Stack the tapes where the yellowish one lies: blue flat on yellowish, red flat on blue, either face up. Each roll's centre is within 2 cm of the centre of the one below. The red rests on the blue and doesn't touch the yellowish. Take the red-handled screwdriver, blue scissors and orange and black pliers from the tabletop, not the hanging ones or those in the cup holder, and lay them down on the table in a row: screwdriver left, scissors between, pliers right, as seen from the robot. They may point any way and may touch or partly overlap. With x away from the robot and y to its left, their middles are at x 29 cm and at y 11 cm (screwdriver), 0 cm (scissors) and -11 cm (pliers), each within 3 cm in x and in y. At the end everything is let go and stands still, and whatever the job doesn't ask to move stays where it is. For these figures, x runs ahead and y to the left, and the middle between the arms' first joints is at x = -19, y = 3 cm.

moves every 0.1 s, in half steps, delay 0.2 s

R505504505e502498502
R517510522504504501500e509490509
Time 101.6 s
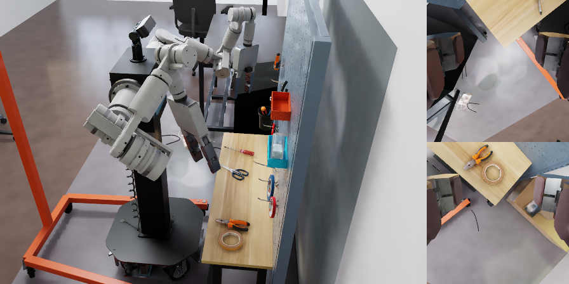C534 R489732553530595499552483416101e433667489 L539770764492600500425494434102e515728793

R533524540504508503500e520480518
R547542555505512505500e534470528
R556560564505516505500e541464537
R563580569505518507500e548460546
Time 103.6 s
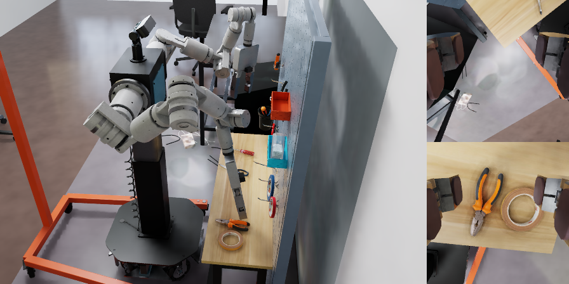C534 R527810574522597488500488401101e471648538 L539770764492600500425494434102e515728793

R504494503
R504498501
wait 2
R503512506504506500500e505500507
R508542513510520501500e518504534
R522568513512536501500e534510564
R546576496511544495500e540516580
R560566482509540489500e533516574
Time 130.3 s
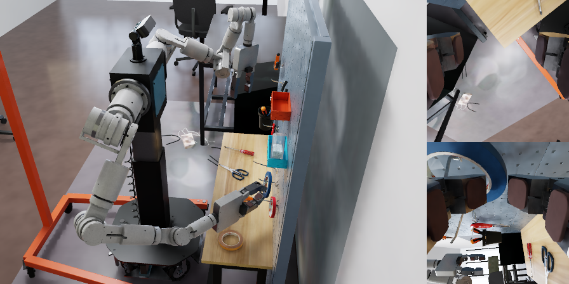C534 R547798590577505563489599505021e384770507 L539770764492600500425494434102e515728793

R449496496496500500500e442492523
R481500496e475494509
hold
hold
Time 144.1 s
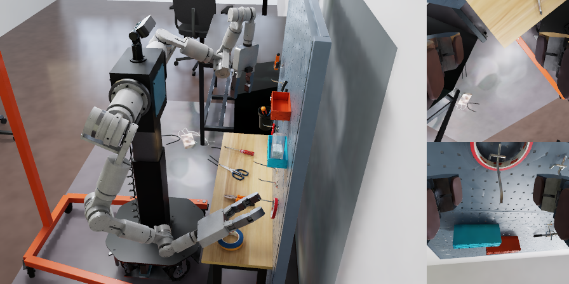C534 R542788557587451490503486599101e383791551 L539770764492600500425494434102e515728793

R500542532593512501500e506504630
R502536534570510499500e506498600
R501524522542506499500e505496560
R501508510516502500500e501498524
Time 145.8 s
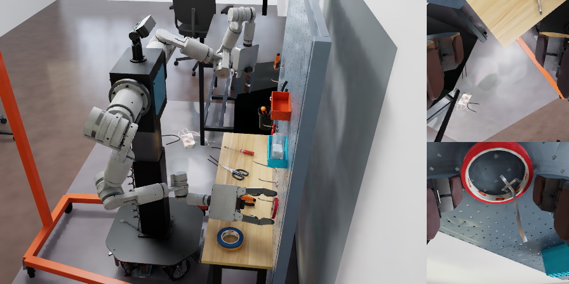C534 R555791555585473455512427567101e390794574 L539770764492600500425494434102e515728793

R502500500
R504500500
R504500500500500500486
R504502500500500500486e509504479
R502500500500500500489e509504475
R502498502500498500490
hold
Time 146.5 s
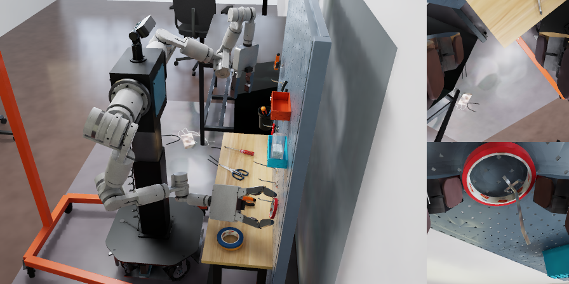C534 R556792555585473455513427568082e391794572 L539770764492600500425494434102e515728793

R500500500500500500505
R500500500500500500505
R500500500500500500505
R500500500500500500505
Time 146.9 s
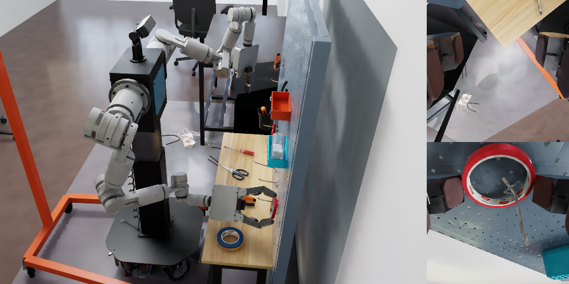C534 R556792555586473456513427568076e387794570 L539770764492600500425494434102e515728793

R500500500500500500505
R470486506500500500505e473496491
R403458518498500498505e416484472
R357442520500500500505e378470459
R380460511502500504505e397470464
R446486505502498502505e453484482
R490498501500498500505
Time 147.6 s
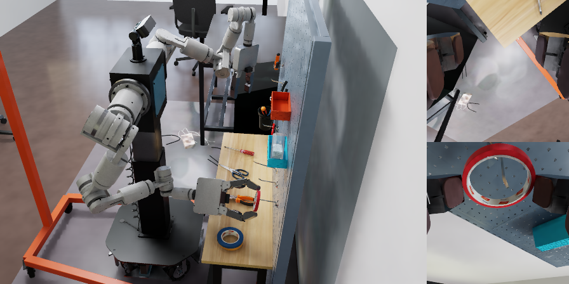C534 R533783557585474455514428568076e375791566 L539770764492600500425494434102e515728793

R500500500500500500505
R498500500500502500505
R500500500500500500505
R500500500500500500505
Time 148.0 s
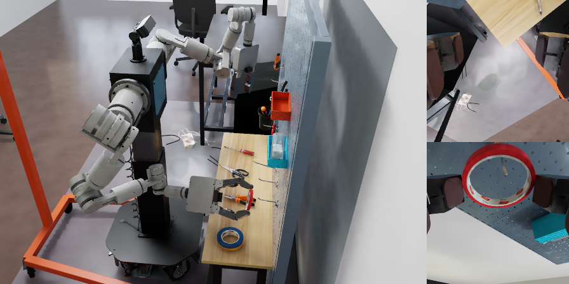C534 R531783558586474456513427567076e370789563 L539770764492600500425494434102e515728793

R500500498500500500505
R500500500500500500505
R500500500500500500505
R500500500500500500505e500500496
R498498496496496499505e496498482
R495492495489492495505e491494463
R493490493483488494505e489490443
R494490497479482495505e487484425
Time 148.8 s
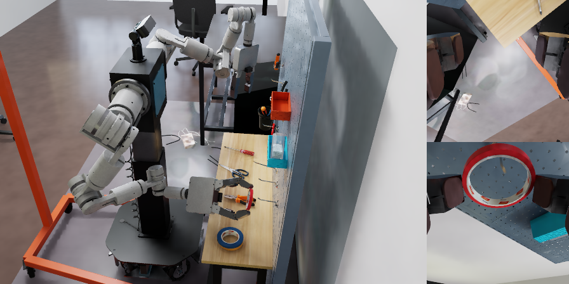C534 R531781557586471459509429570076e369789559 L539770764492600500425494434102e515728793

R492488499477476493505e487478411
R490486503473472493505e489470397
R489488511469466494505e494460384
R489490522467462496505e501450377
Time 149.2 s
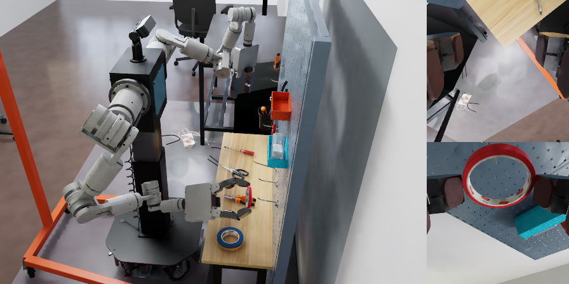C534 R530778557590460480493442581076e368784542 L539770764492600500425494434102e515728793

R486498530464458498505e508438372
R482506536464452502505e516426369
R479518543461448507505e526412370
R473530544459446511505e541404376
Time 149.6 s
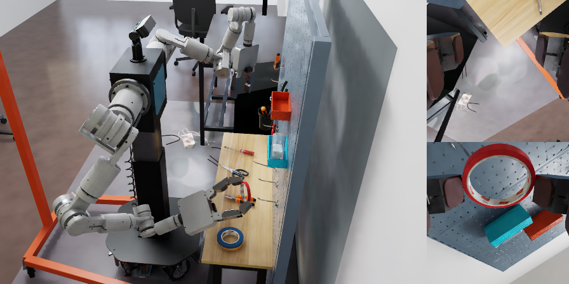C534 R527777564589459519464463586076e370771516 L539770764492600500425494434102e515728793

R469542542460446515505e552394385
R464554539456446518505e567388393
R461566529454448520505e577380406
R460572517453450524505e587376421
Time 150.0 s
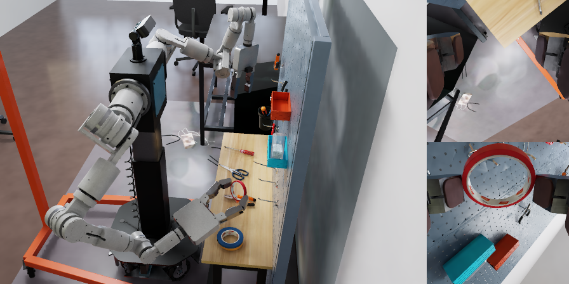C534 R520786574575481564433482572076e380749492 L539770764492600500425494434102e515728793

R460576503451452526505e595372436
R465574490451456526505e601376453
R473574477449460525505e605380469
R480566466448464523505e605384485
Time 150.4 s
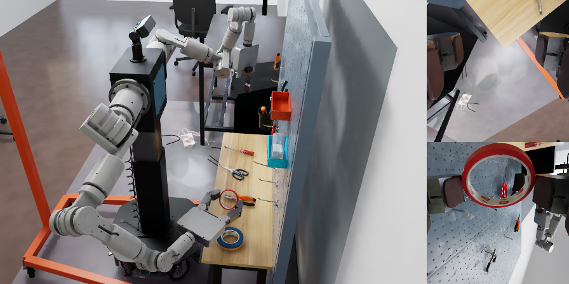C534 R511802576547521586414488550076e399724478 L539770764492600500425494434102e515728793

R491556459450470518505e607388499
R492554465452472518505e604402511
R510536454455476514505e595412520
R511530462459478511505e590424529
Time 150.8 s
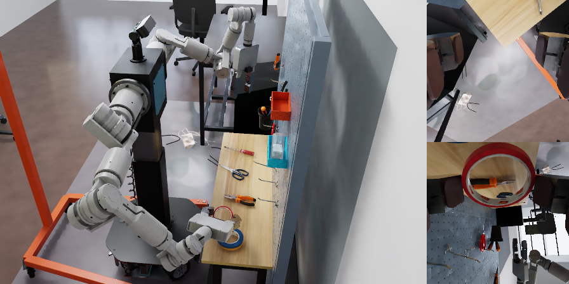C534 R506817568521558579406488533076e420702476 L539770764492600500425494434102e515728793

R516526466463482509505e579434533
R521518471468484504505e571444534
R522510479474488503505e556456531
R518506486478492503505e546466527
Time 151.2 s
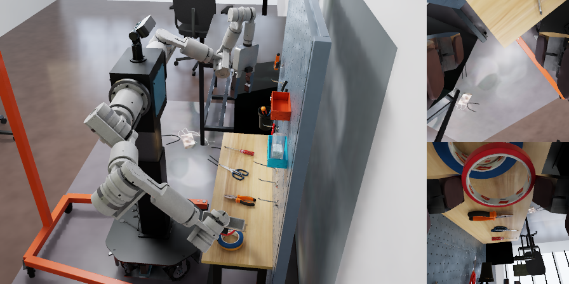C534 R511822559508578562403491524076e436688482 L539770764492600500425494434102e515728793

R515504490484492500505e533474522
R507500495492496501505e520486514
R502500500498498500505e509496505
R500500500500498500505
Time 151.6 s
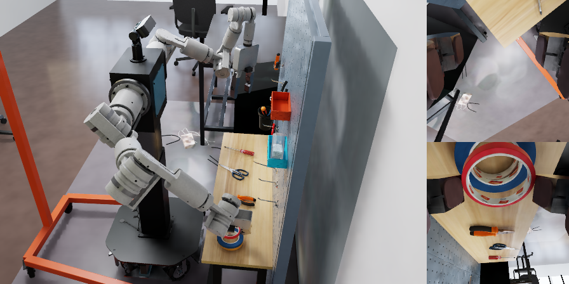C534 R514823557504585552402492520076e443682486 L539770764492600500425494434102e515728793

R500500500500500500505
R500500500500500500505
R500500500500500500505
R500510500500500500505e504504501
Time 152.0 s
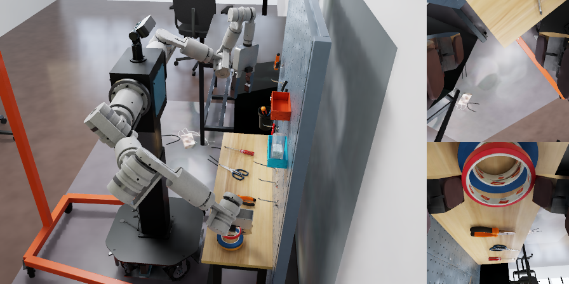C534 R515823556504586552402493520076e444682487 L539770764492600500425494434102e515728793

R498528500500500500505e512512502
R498532500500500500505e513512504
R498518500500500500505e508506503
R498506500500500500505
R498500500500500500505
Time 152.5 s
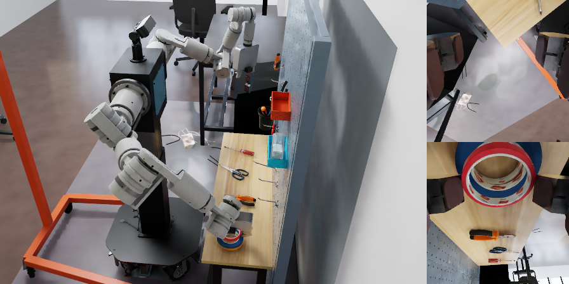C534 R515828557504585552402493520076e446683487 L539770764492600500425494434102e515728793

R500500500500500500505
R500500500500500500505
R500498500500500500521
R500498500500500500521
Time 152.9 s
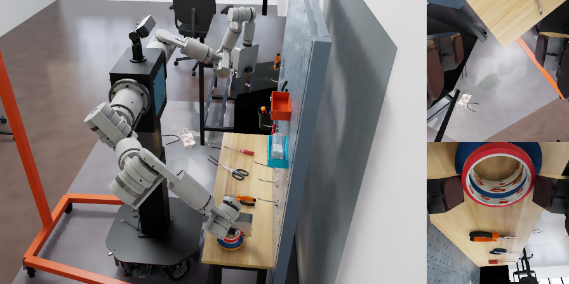C534 R514828556504585552402493520076e446683487 L539770764492600500425494434102e515728793

R500496500500500500517
R500492500500500500512
R500476500
R500460500
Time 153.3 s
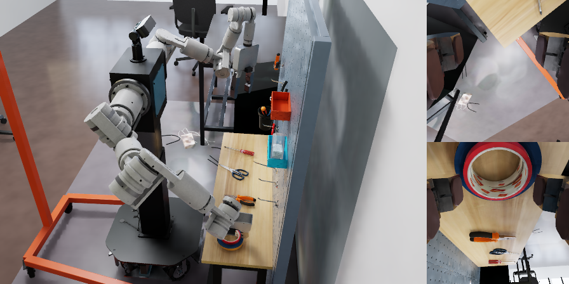C534 R514828556504585552402493520101e445682487 L539770764492600500425494434102e515728793

R502424500
R504398500
R506436497
R504482498
